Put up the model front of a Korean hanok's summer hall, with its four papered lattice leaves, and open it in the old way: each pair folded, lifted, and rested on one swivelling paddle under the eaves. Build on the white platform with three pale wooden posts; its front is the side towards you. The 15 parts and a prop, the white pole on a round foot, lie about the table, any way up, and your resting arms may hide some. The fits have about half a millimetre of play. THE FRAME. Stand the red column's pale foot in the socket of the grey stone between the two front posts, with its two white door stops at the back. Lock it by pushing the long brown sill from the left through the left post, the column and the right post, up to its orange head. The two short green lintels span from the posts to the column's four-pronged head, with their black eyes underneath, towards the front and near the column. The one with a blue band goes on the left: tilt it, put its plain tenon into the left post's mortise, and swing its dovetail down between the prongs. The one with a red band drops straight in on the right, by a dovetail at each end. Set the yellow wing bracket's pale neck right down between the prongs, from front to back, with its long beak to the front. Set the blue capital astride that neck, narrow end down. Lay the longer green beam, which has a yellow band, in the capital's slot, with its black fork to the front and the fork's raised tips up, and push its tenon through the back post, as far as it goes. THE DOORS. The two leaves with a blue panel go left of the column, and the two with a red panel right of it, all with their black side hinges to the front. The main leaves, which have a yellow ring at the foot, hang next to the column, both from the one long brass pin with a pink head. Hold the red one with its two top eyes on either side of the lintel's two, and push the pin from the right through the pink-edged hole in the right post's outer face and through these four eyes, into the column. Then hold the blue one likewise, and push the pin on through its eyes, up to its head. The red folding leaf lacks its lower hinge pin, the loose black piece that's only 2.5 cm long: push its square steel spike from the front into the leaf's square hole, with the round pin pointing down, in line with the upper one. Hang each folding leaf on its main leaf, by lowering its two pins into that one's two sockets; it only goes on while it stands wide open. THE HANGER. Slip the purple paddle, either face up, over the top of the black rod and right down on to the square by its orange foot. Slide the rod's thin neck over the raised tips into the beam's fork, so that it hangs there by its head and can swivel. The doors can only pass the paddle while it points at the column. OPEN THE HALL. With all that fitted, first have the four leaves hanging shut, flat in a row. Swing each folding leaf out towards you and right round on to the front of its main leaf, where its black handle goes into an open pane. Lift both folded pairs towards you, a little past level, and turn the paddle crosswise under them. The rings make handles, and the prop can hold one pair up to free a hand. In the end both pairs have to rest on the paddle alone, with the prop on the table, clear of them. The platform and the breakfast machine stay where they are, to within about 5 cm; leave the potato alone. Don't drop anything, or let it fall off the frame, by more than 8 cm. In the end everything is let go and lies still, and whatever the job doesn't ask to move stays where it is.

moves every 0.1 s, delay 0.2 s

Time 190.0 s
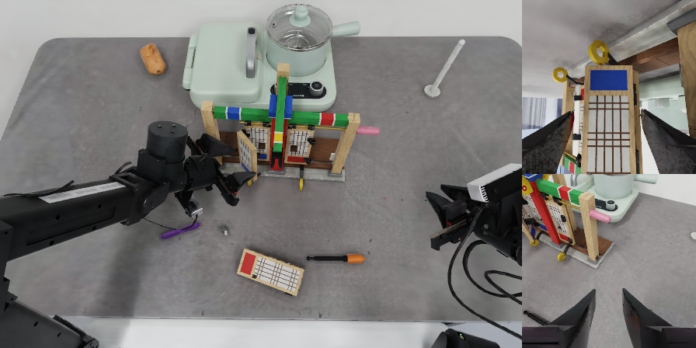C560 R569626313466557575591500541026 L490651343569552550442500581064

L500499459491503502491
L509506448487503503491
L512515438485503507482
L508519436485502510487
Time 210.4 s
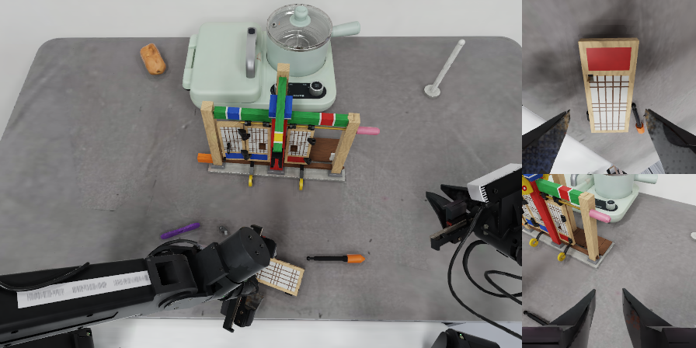C560 R569626313466557575591500541026 L504665289547585525530458586072

L509510504
L505504502500500498465
L503501500500501498465
L502499499500501499479
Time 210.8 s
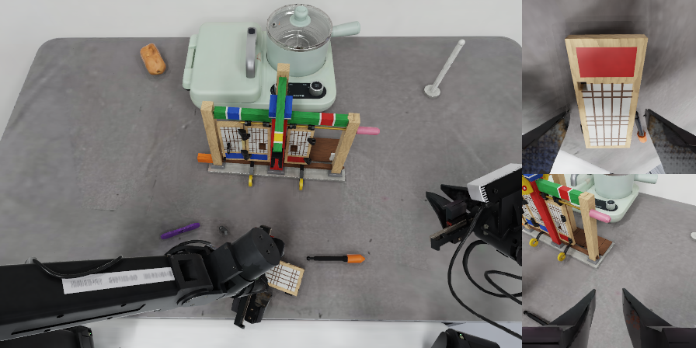C560 R569626313466557575591500541026 L508670291547584525529458586059

L501499499500501499488
L501499499500501499488
L501499499500501499488
R489503496501495503500 L502487499
R478506493502490507500 L502475499
R462509488503484512505 L508462498502502500490
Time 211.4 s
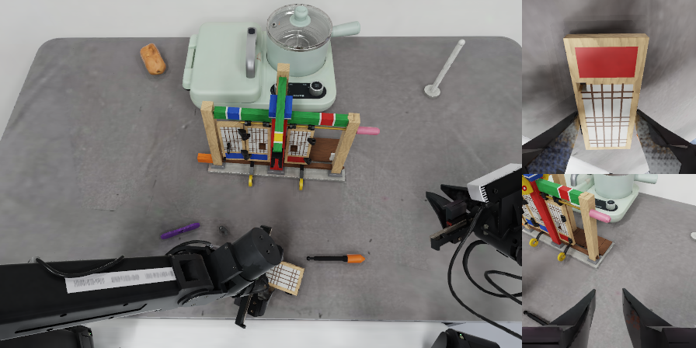C560 R569627313465557575591500542026 L508670291548584525529458586051

R452510486504480515505 L513459496503504500490
R450510485505479516500 L519452492508508501490
R452509486505480516500 L523445490513511502490
R462505490504485513500 L525442492521518501490
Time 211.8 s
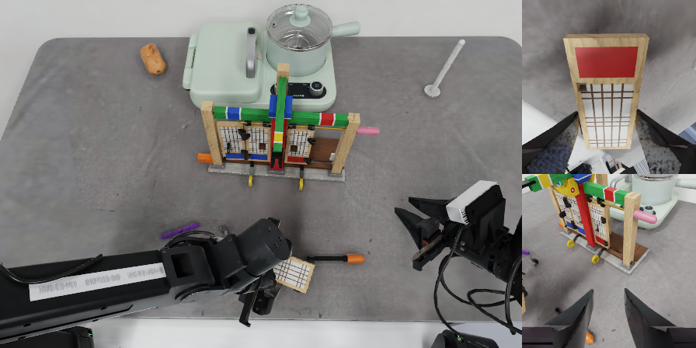C560 R555631308443548567579510560030 L512657290550583525532456584051

R472502493503489510500 L522444497528523501490
R486499497503494505500 L517462509535527502490
R495498499502498502500 L515476519539528503490
R499498500 L510493531542527504490
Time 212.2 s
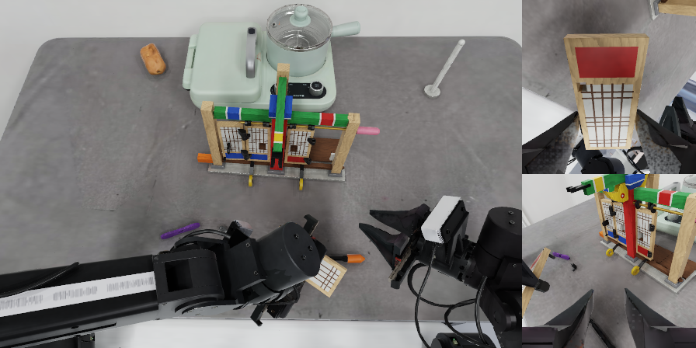C560 R541634304425536556564518575030 L522636287558573535552434554051

R499499500 L506499537544525505490
L501500542547522507490
L500497545548519507490
L509487544543514507490
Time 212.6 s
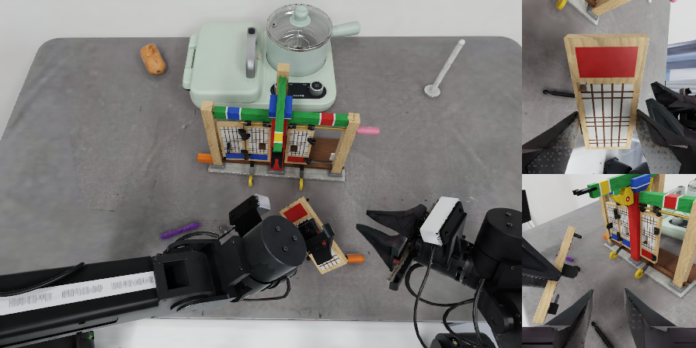C560 R541634304424535555563518575030 L523638299566558548566425498051

L519477540537511507490
L523472526523506504490
L520474515512503501490
L513483506505501500490
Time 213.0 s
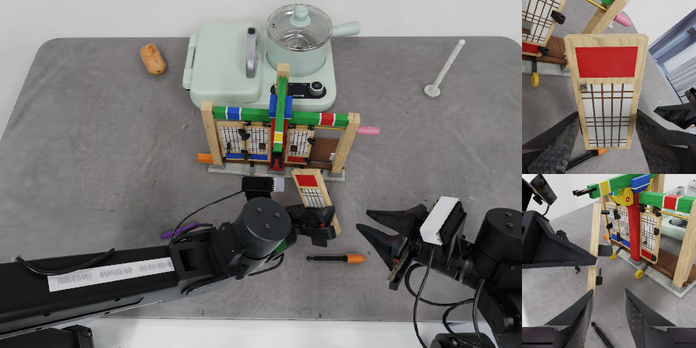C560 R541634304425535556564518575030 L528635313570541559570441459051

L507493502
L504496501
L504494501
L504492501
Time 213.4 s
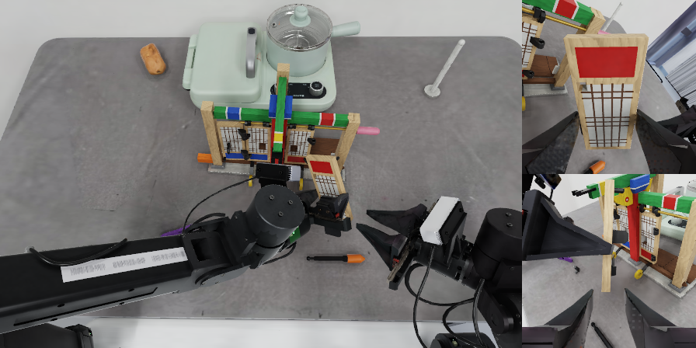C560 R541634304425535556564518575030 L531632315570540559570443457051

L504493501
L503494501
L503495501
L503494501
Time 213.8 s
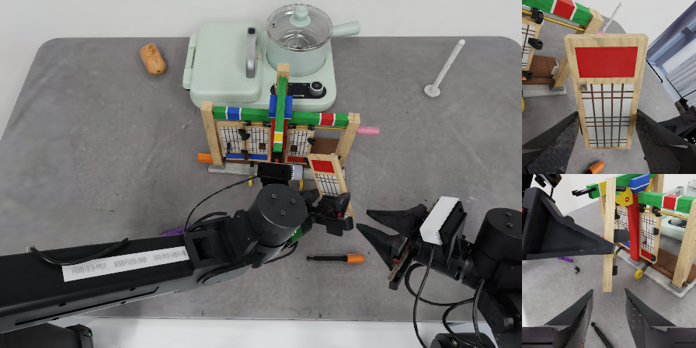C560 R541634304425535556564518575030 L531632315570540559570443457051

L503494501
L502494501
L502494501
L502494501
L502494501
L502494501
L502494501
L502495500
L502495500
L502495500
L502495501
L502495501
L501496501
L501497500
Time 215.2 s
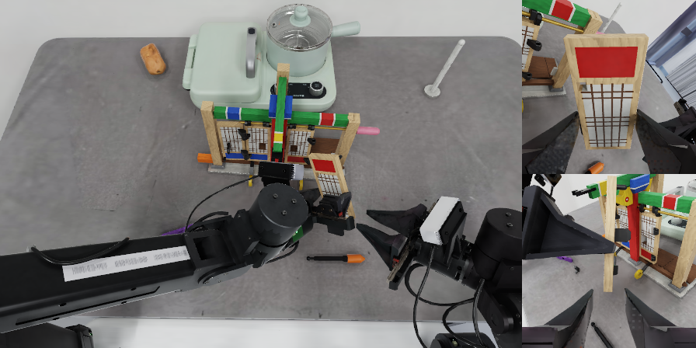C560 R541634304425535556564518575030 L531631315570540559570443456051

L501497500
L501497500
L501497500
L501497500
L501498501
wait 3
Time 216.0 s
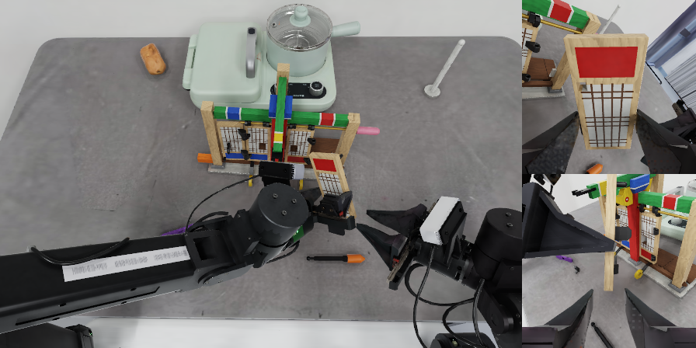C560 R541634304425535556564518575030 L532631315570539560569443456051

hold
R493503505499500501500
R486506510
R483507514
R484506515500502501500
R488504513
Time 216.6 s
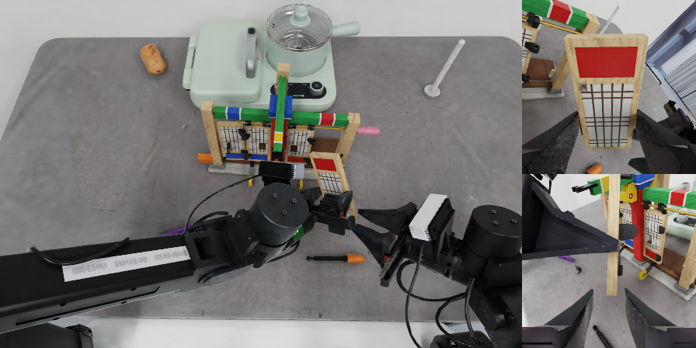C560 R537636307424535554563519576030 L532630315570539560569443456051

R491502510
R496500506500501501470
R499500503500501501470
R500500501500501500483
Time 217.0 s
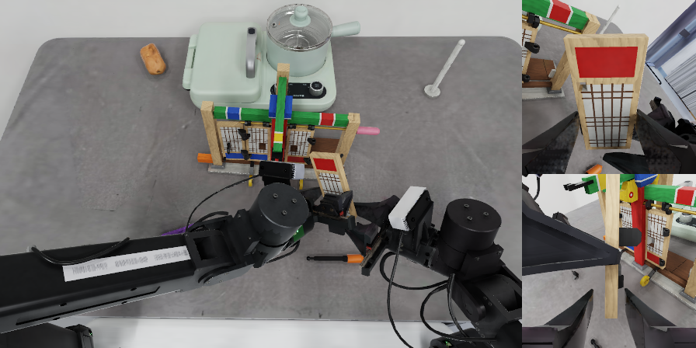C560 R533638310424535555563520575017 L532630315570539560569443456051

R500500500500500500491
R500500501500500500491
R500500500500500500491
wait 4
L500499500500500500514
L500499500500500500514
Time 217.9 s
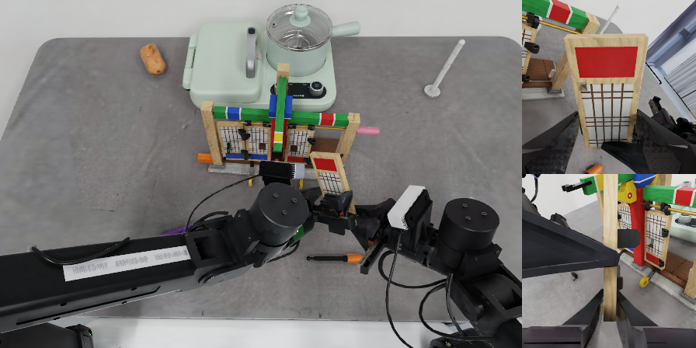C560 R533638310424535556564520574010 L532630315570539560569443456051

L500500500500500500511
hold
hold
L499502499
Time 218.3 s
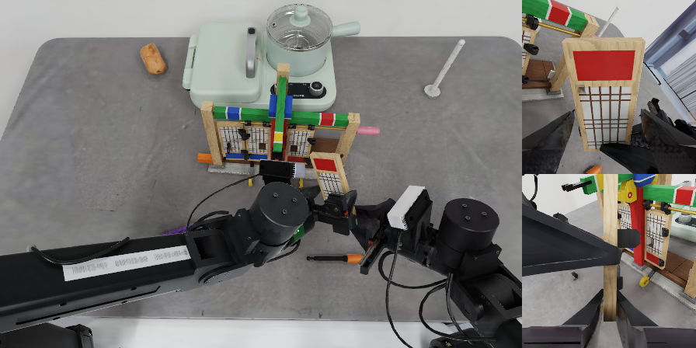C560 R533638310424535555564520574010 L532630315570538560569442456064

L499502499
R510496502499503498491 L491498492
R521493503499507495491 L483494486
R534488503498511491491 L477494482498499500500
R543487502498513489491 L475498481496498501500
R551486502497515487491 L467514488485493499491
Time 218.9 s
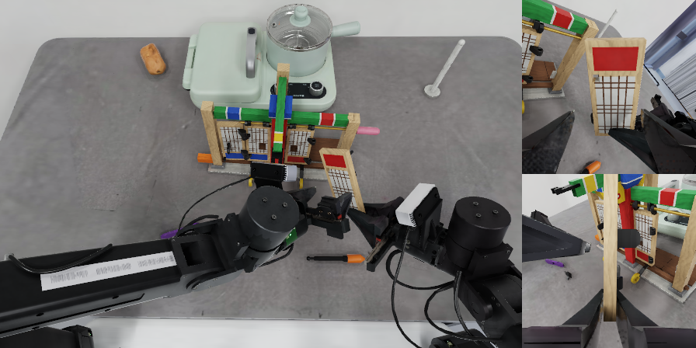C560 R540635312431539561571518568010 L527626312571537560568442456064

R553486502496515486491 L461528496474489496491
R548486501496513487491 L453541502464484493483
R542489500496512488491 L449545501459482490488
R531492499497509491491 L447545500457481489483
